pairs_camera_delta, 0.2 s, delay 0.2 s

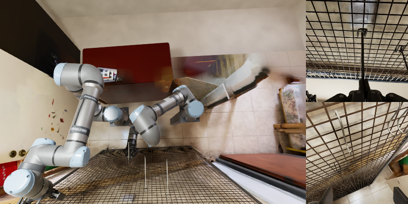R -481 438 734, -17 59 79, -94 -34 6, 88. L -174 422 1113, -1 59 -81, 100 3 0, 4. Camera 2401, 0 -20 -98

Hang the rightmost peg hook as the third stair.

R: position x=+0 y=+0 z=+0 rotation rx=+0.0 ry=+0.0 rz=+0.1 | L: position x=-14 y=+22 z=-47 rotation rx=-0.7 ry=-1.8 rz=-3.7 grip=-4
